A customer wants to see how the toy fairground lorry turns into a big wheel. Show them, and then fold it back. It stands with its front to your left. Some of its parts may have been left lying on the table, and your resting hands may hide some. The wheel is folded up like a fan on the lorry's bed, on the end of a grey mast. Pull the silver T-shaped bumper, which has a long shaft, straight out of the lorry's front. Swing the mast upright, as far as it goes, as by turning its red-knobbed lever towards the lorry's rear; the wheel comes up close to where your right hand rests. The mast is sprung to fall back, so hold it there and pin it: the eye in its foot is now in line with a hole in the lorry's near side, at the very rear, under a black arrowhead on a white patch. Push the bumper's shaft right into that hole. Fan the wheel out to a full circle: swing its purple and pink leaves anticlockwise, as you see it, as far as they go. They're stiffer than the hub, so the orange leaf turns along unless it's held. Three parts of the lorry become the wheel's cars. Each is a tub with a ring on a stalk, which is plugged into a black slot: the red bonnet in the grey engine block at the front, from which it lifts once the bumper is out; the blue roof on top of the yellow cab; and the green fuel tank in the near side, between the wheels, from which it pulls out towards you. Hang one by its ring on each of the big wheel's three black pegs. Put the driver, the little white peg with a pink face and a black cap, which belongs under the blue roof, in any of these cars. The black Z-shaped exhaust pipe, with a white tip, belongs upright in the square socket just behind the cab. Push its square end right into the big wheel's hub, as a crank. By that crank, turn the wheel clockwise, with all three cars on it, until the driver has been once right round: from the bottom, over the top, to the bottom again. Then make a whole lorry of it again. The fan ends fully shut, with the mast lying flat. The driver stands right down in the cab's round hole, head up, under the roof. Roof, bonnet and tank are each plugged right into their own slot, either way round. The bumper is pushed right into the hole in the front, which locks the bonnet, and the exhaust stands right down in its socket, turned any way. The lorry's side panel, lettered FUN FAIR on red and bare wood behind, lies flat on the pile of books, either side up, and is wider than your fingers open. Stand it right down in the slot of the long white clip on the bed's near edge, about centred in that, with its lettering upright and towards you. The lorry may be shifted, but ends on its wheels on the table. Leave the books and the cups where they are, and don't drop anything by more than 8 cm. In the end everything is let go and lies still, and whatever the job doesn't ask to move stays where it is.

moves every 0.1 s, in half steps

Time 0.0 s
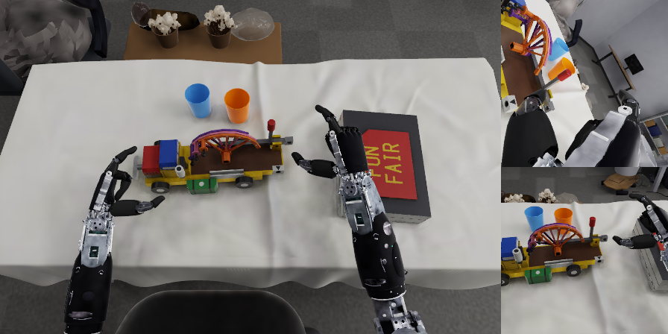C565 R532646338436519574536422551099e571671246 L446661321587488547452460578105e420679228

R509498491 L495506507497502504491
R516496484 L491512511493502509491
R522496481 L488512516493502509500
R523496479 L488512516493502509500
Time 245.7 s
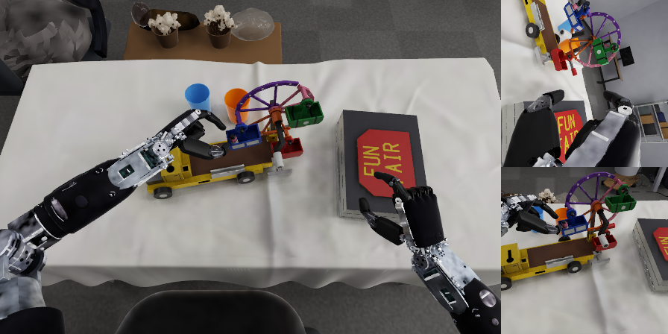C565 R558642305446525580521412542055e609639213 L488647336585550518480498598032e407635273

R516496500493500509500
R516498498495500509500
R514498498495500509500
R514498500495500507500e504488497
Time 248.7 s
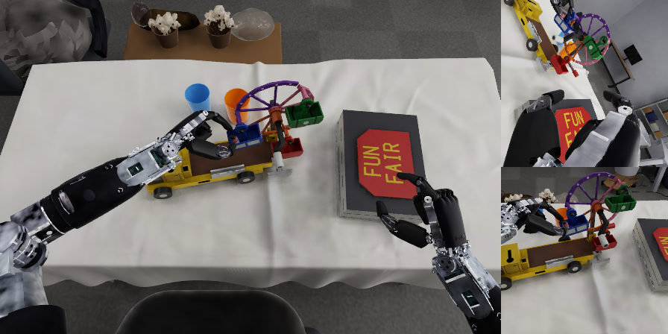C565 R566639303440522577537423552056e609636208 L491649337585550518480499598032e409632276

L512506500
L506502499500500500471
L502500500500500500471
L502500500500500500493
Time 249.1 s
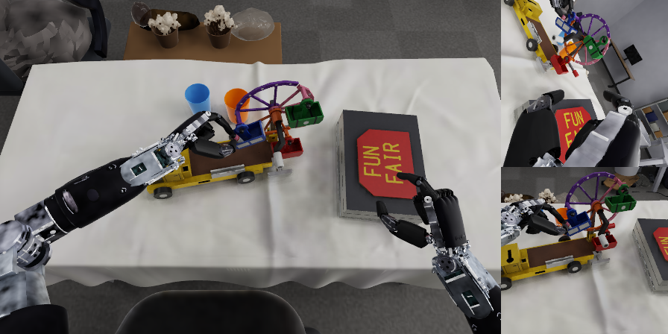C565 R566639303440522577537423552056e609636208 L492650337585549518480498598012e410632276

L502500500500500500493
L502500500500500500493
L500490500
L500478500
L500476500
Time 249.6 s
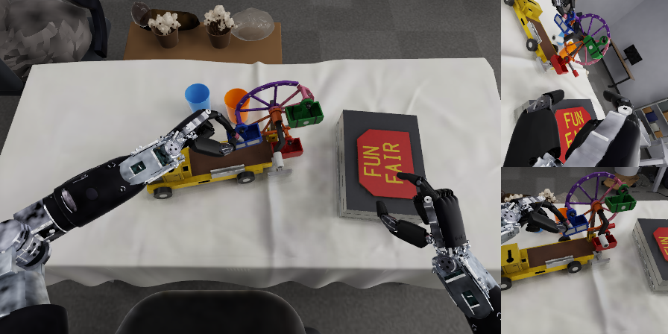C565 R566639303440522577537423552056e609636208 L493648337585550518480498598012e410631276

L500476500
L500472498e496476503
L500476498e496476503
L500488500
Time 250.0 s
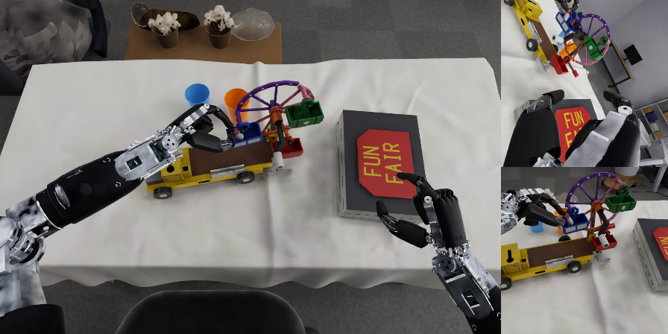C565 R566639303440522577537423552056e609636208 L492643337585550518480499598012e410628277

L502496500
hold
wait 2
L496500501
L492500499
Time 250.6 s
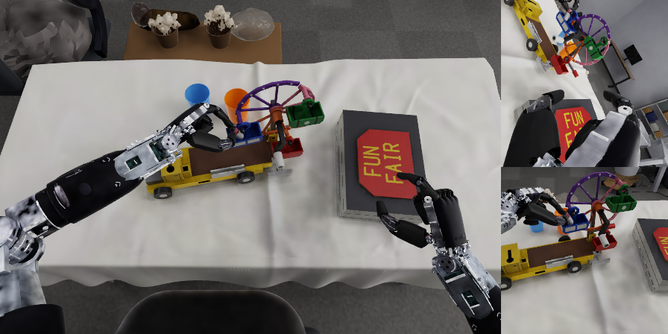C565 R566639303440522577537423552056e609636208 L492643337585549519480498598012e410628277

L492500499
L494502499
L492502499
L492502499
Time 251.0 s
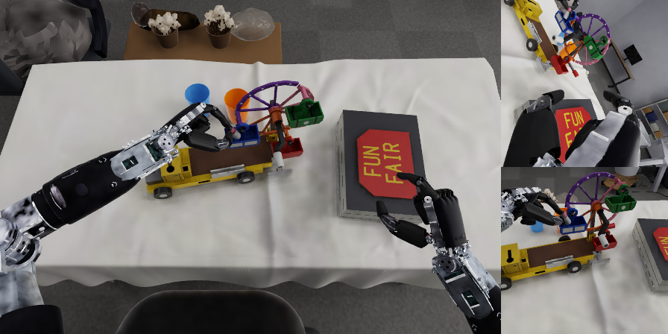C565 R566639303440522577537423552056e609636208 L491643337585549519480498598012e408627276

L488494498
L483486496
L488490498e489482495
L496496499e496486499
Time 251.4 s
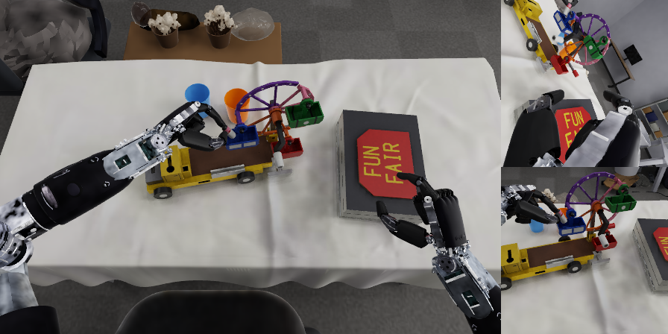C565 R566639303440522577537423552056e609636208 L488641337585549518480499598012e407625275

hold
hold
hold
L488500498501502504493
L475502497499502508493
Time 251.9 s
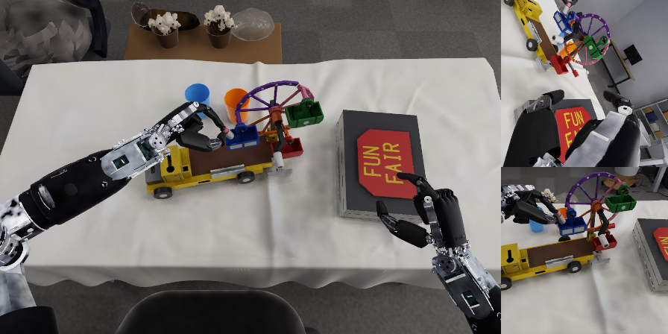C565 R566639303440522577537423552056e609636208 L487641336584551518481498598012e406624274

L469502498499502510493
L471502498499504510493
L480500499501502508493
L479502497501502508493
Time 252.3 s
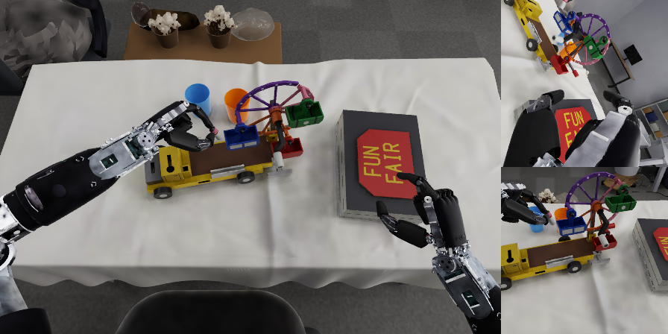C565 R566639303440522577537423552056e609636208 L482642336581556516483497598012e403621273

L475508493501504508493
L471508494503502510493
L473508494501502510493
L473508494501504510493
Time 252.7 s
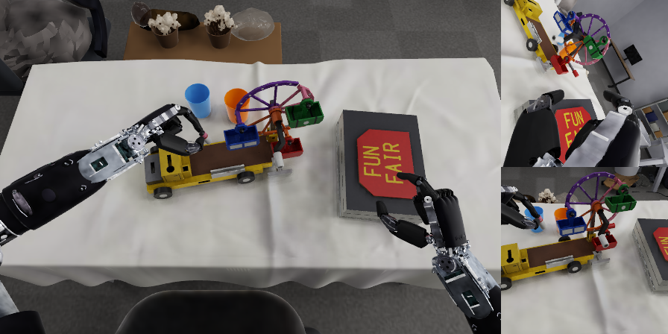C565 R566639303440522577537423552056e609636208 L476643334577561515485495599012e400619270

L473508494503504510493
L477506493501502508493
L477510493501502508493
L477512493503502510493
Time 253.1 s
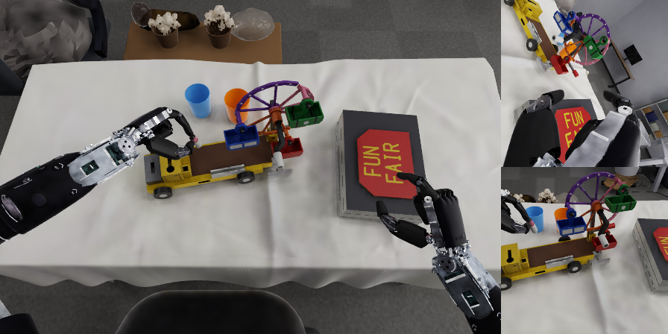C565 R566639303440522577537423552056e609636208 L471645333574566515487492599012e397617268

L475514493503502510493
L475514491501504510493
L475514491501504510493
L477514493503502510493
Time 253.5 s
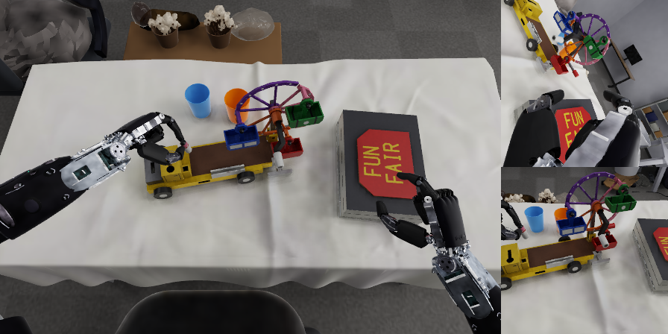C565 R566639303440522577537423552056e609636208 L466648332569571514490489599012e395616265

L479512493503502508493
L481516492501502508493
L479520495501502510493
L481522494501502510493
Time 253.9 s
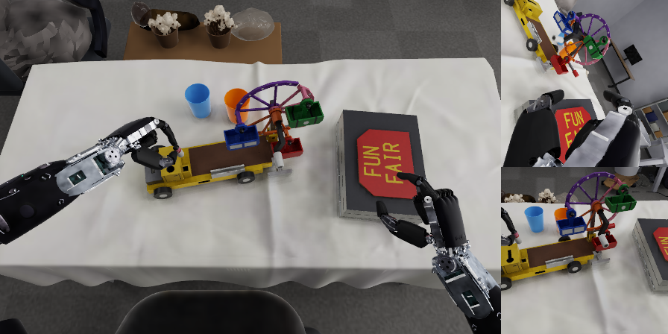C565 R566639303440522577537423552056e609636208 L462651331565575515493486599012e394615264

L483520494501502508493
L485518494499502508493
L485516494499502508493
L487514494501502506493
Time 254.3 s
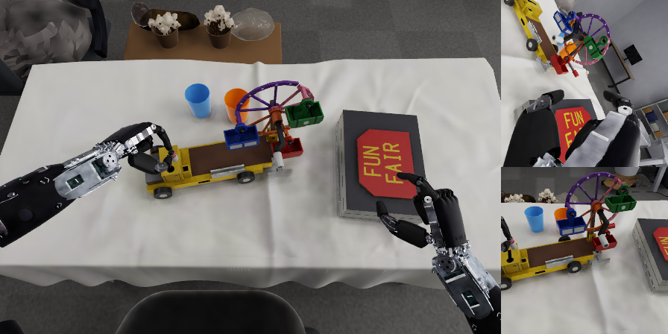C565 R566639303440522577537423552056e609636208 L459654329561578514495486599012e393615263

L489512495501502506493
L490512497
L492512497501500504493
L494514497
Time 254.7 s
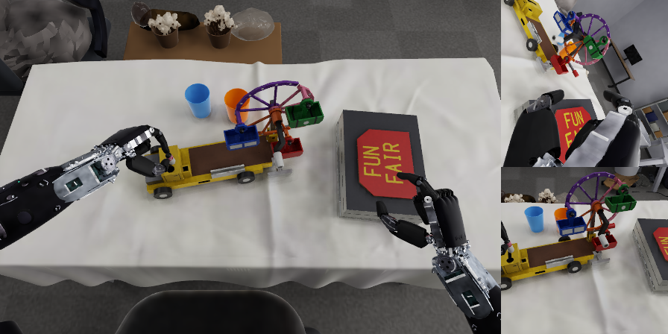C565 R566639303440522577537423552056e609636208 L457657329558580515496485599012e392614262

L496512499501500504493
L496512499
L496510499501500504493
L496510499
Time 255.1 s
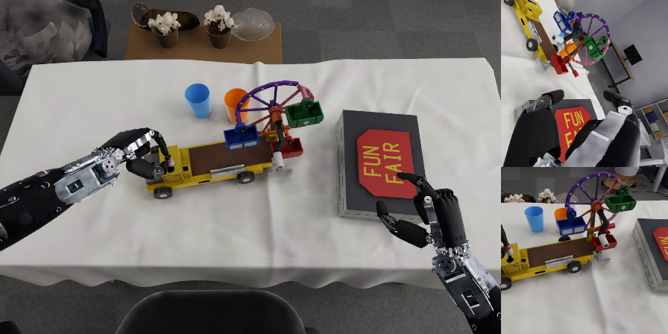C565 R566639303440522577537423552056e609636208 L456658329557581515497484599012e392615262

L496510499499502504493
L496510499
L498510500500500502493
L498510500501500504493
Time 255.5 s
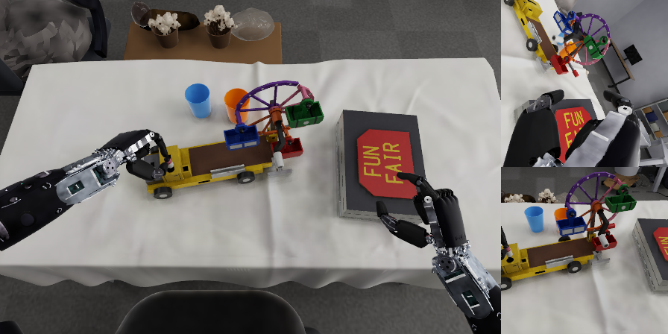C565 R566639303440522577537423552056e609636208 L456660329555582515498484599012e392615262

L496512499
L496510499
L496510499501500504493
L498508500
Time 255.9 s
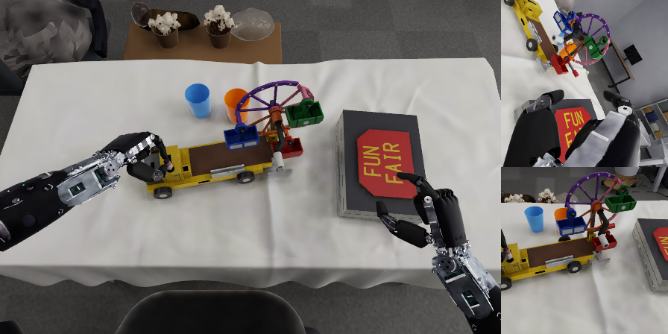C565 R566639303440522577537423552056e609636208 L455662328553583515498484599012e392615262

L500504500
hold
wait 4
L500504500498498498493
L500508500
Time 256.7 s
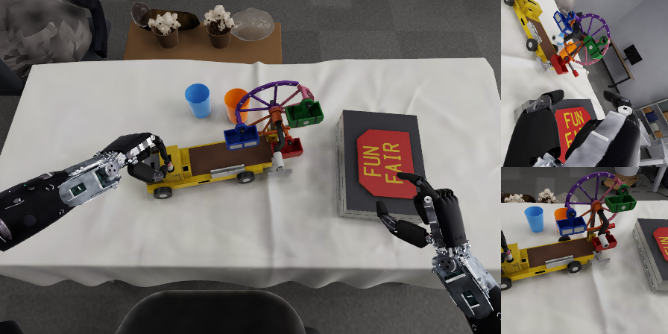C565 R566639303440522577537423552056e609636208 L455663328553584514498484599012e392615262

L498510500497496496493
L500508500499494496493
L500508500
L502510498
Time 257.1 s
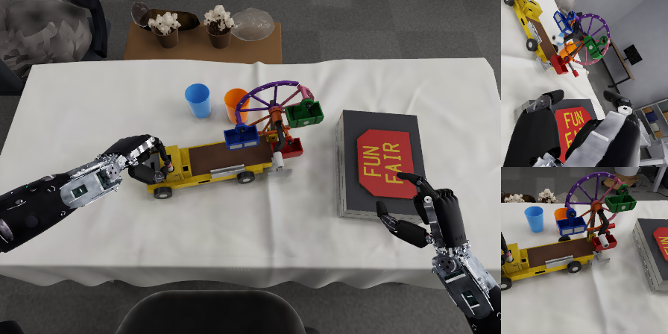C565 R566639303440522577537423552056e609636208 L455665328554583516495485599012e392616262

L502510498
L500508498
L500506500
L500506500
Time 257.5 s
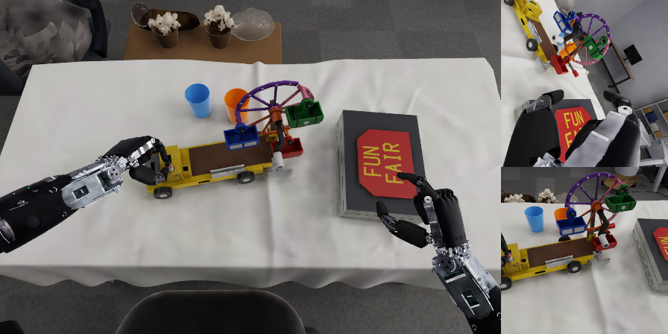C565 R566639303440522577537423552056e609636208 L455666328554583516494484599012e392617262

L502502498
L500500498
L500500500
L502504500
L500508498
L500510498
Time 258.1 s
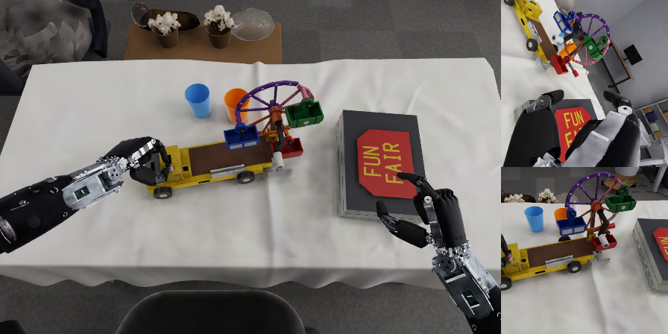C565 R566639303440522577537423552056e609636208 L455667328554583516494484599012e392618262

L500512500
L502512500
L502510498
L500510498
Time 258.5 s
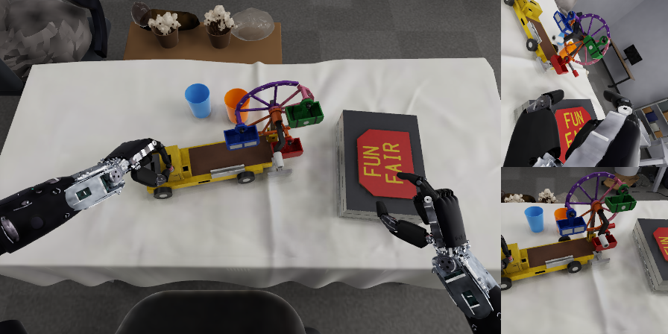C565 R566639303440522577537423552056e609636208 L455668328554583516494484599012e393618263

L500510498
L502508498
L502504500
hold
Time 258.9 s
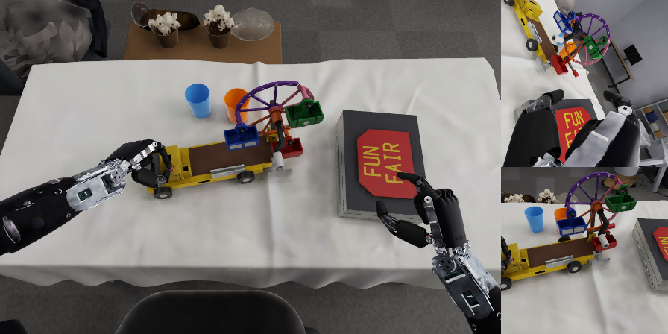C565 R566639303440522577537423552056e609636208 L455669328554583516494484599012e393619263

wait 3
R492508501505500493500 L500502498498500500516
R482518502510498487500 L500502498498500500516
R478520503512496484500 L500502498498500500511
R484514502511498488500
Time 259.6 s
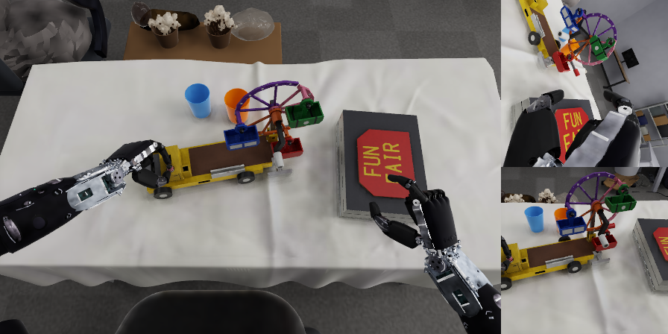C565 R563643304441523578529416546056e609638210 L455670328554583515495485599016e393619263

R484512502511500488495 L494490499
R482514500512500484495 L488480498
R480516501514500484500 L483474496
R484512502510500487500 L486476498
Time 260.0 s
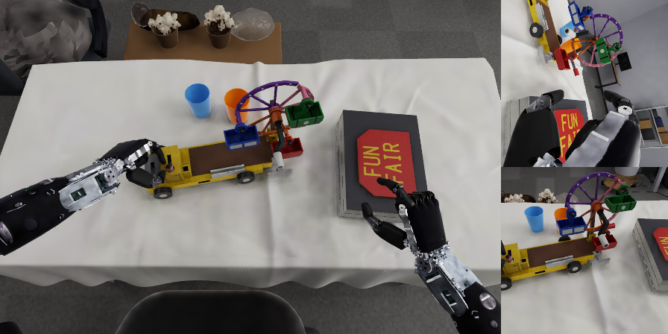C565 R560646304444522580519410539056e608640211 L453667327554583515494486599016e391617261

R486510502509500489500 L487476494505500495507
R486508502511500488500 L486476488507498493507
R484508502511502488500 L484478486507496493506
R484508502510502487500 L484478486507496491500
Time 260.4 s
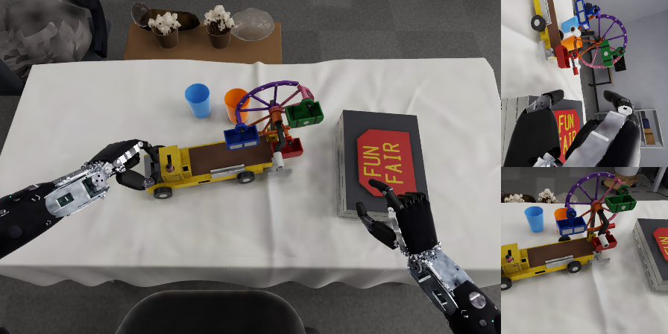C565 R557647304447521582511406532056e608641213 L450662325557580519492482598019e388615256

R486506500509500489500 L486482488507496493500
R486506502509500489494 L488484485509494491508
R484506502510502487494 L491482481511494488508
R484506502512502486500 L489482477511494488505
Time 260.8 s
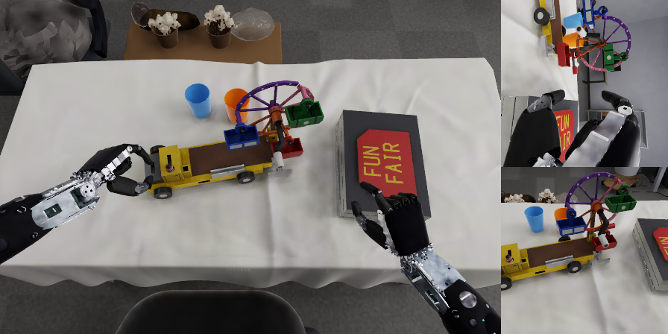C565 R554649304450520584501403524051e608642214 L448659321562574527487476596024e385614251

R482506502513502488500 L489482477510494487500
R486506502507502491500 L490488485507494491500
R486506502509502489500 L492490483509492491507
R482506502512502484500 L493486479512492486507
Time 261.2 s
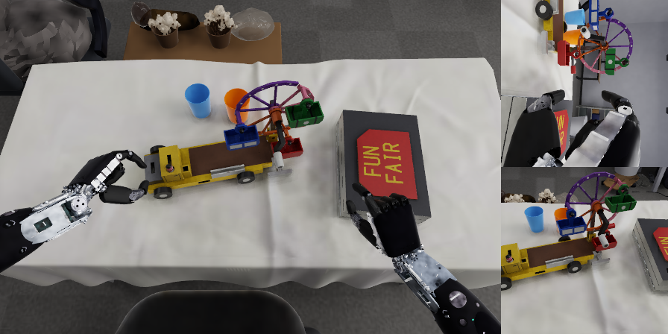C565 R551650305453519586493402517051e607643216 L447656318567566535480470593026e383612246

R480506501514502484500 L493488475512492484505
R484504502511502488500 L493492481511492488500
R482504502510504487495 L495494478511492488507
R478506503515504480495 L497490474514490484507
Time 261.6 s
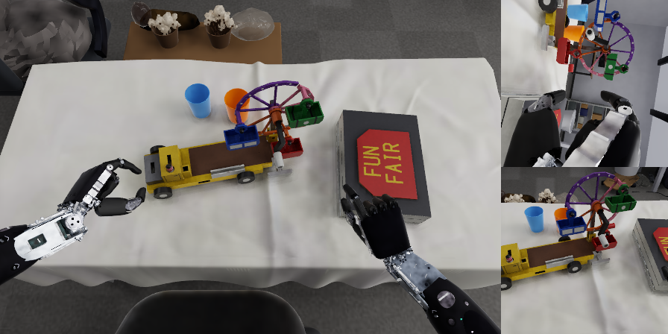C565 R548652305458516589481402508048e607645218 L446654313571555545471464589029e381611241

R476506503516502482500 L496492472514490484505
R476506505516504482500 L498496472516490484507
R475506505517506478500 L498498472518488481507
R478504503514504482500 L499500474514490484505
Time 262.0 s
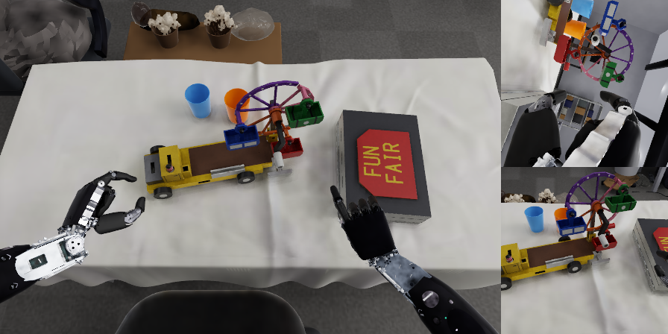C565 R543653306463511592466406498047e606647222 L446652308573539557459458581033e380611238

R476504505516504482495 L497502474516492484506
R475504507519506477495 L494502473519490479506
R478502505514506482500 L495504478514492484505e490550467
R478502505514506482500 L487510478512494482507
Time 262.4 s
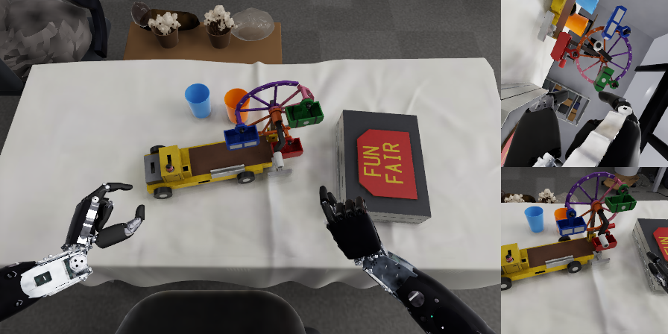C565 R539654307469505595452413489042e605648226 L445651303574521564450453572036e379617233

R475502507517506479500 L482510474515494480507
R479502507514504482500 L483512476512494482505
R483502506510502487494 L478510483506498485508
R485500506510504487494 L472500490508504487508
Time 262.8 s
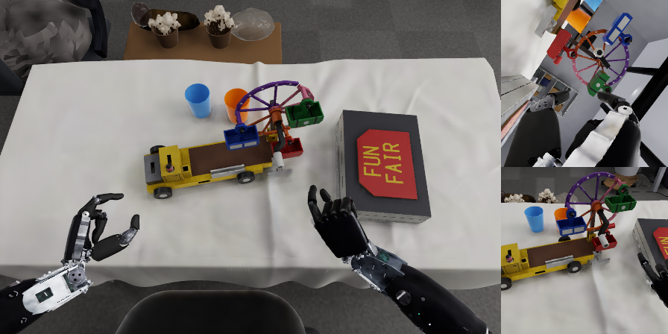C565 R535654309473500596441421483037e604649230 L442652299575505566443454568041e379626225

R484500504508504487500 L469498494509504489506e500510472
R484500504509504489500 L471500494507504489505e502518469
R487500506509502491500 L473502494505504489500
R489500506507502491500 L473498498503506494500
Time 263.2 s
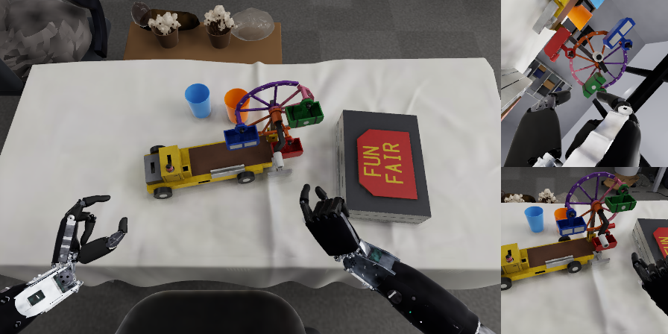C565 R533654310475496597434428480036e603650233 L436651298577496563442455568043e379627221

R490500503507502491500 L472496500501508496500e502502482
R488500504507502493500 L470496502501508496500e501508478
R491500505507502493500 L468496502501506494500
R491500505507502491500 L470494502501508496500
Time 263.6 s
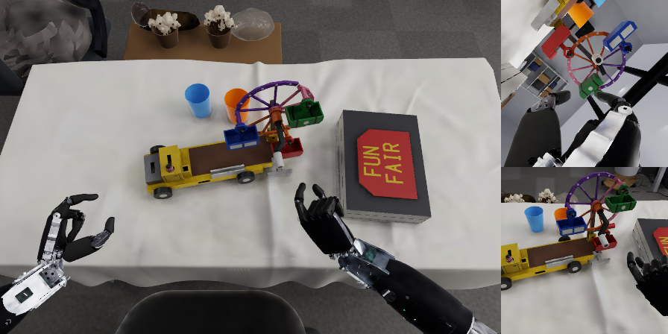C565 R531655311477493597429433478035e602651235 L430650298581492558445457571043e379626218

R490500503505504491500 L470494502501508496500e500500488
R488500504505502491500 L470494502501508496500e502506486
R490500503503500496500 L480498501
R491500505505502493500 L480496503500504498500
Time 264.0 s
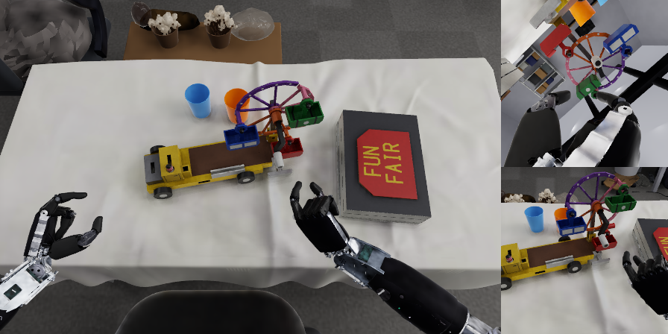C565 R529655312479491597425438478035e601652237 L425649298584489554447458574043e379626217

R489500506509504489500 L476492503499508496500
R487500508509504489500 L472492504500510498500
R485500508509504489500 L470492504498510498500
R485500508509502489500 L471490506498510498500
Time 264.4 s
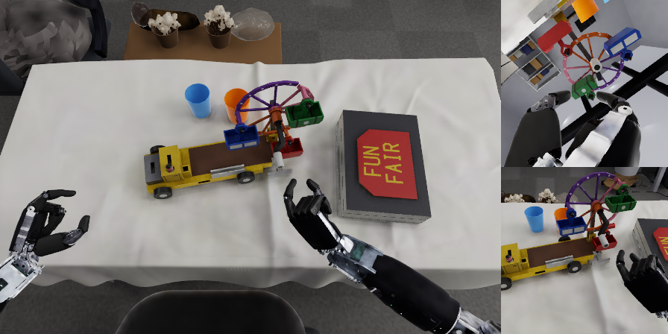C565 R527655313481486597419446476035e599653239 L420648298587487548452461578043e378623217

R490500503505500493500 L480492505e501508492
R487498510507504489500 L492496503e502520488
R480498517511508480500
R476496519513508480500
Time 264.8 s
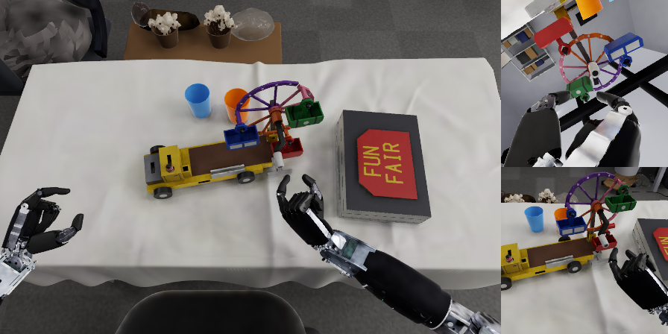C565 R524654316483482597413456477035e597655242 L418647299588487546453461579043e378625216

R485498510509502489500
R489498510507502491500
R488498516509504489500 Le502520488
R486498516509504489500 Le504524485
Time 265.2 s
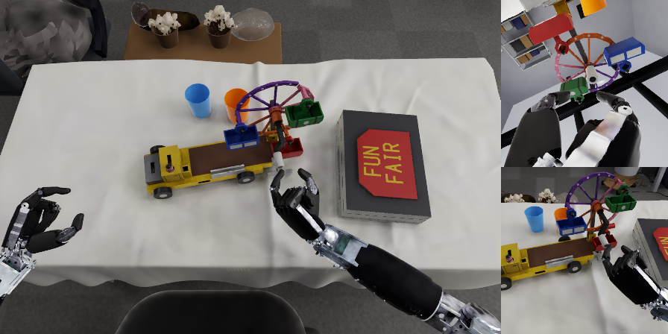C565 R522654319485477596409465477035e594655246 L418647299588487546453460579043e379626215

R488498514507504489500e494488531
R488498514505504491500e498482533
R491496511507502491500
R493496509505502493500
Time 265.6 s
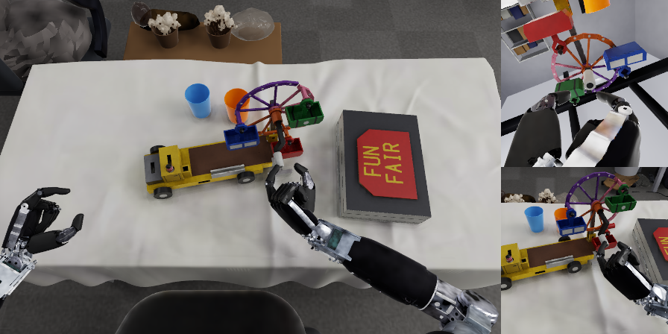C565 R520654321486475596407472479035e593653251 L418647299588487546453460579043e379627215

R493498511503502496500 Le505520489
R493498511503502496500e499482524 Le505522489
R495498509e501476526
R497496508503500496500
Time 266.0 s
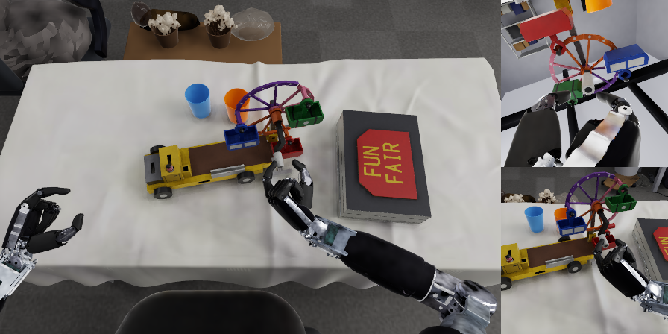C565 R519653323487473595406474480035e593651255 L418647299588487546453460579043e379629214

R497498508503502496500
R495498509503502496500
R495498507e499482522
R495498507501500496500e501476524 Le505516491
